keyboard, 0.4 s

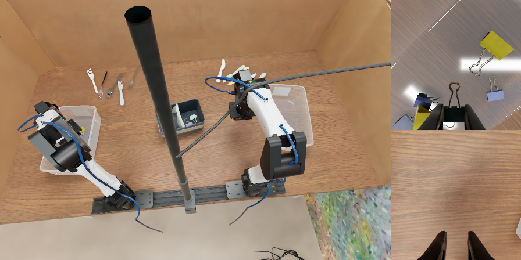R 164 801 474, -1 99 16, 100 0 10, 19. L -564 895 431, -19 97 15, 67 2 74, 19. Camera 965, -2 89 46, 100 2 0

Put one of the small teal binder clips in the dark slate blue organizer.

L> a1 r16 w1 x5
